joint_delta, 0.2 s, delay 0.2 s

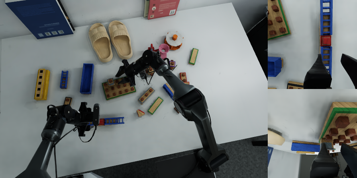R joints 19 142 -117 48 66 85, 446 18 50, -9 71 -70, -99 -12 1, 37. L joints -12 91 -56 -18 59 96, 259 179 84, -4 -26 -96, -98 18 -1, 47. Camera 118 13 930, 29 -6 -96, -19 -98 0

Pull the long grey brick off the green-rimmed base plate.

R509512512509466486499 L500500500500500500501
